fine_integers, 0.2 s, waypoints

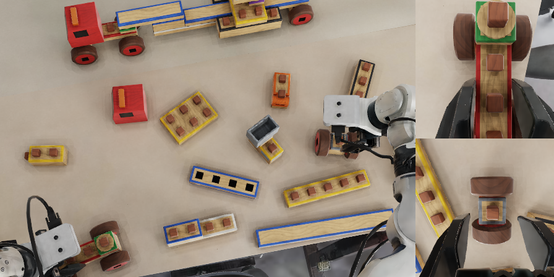R 333 -258 73, 4 26 -97, 98 -18 -1, 46. L 171 229 60, 15 -51 -85, -95 -30 1, 31. Camera 70 17 929, 31 -3 -95, -10 -100 0
33322,-25837,7299,-22713,-18846,-2882,4637,17076,22893,5960,22094,-16155,6182,3101

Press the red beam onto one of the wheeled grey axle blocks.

33315,-25836,7274,-22715,-18847,-2879,4724,16723,23305,5370,22221,-16130,5836,0
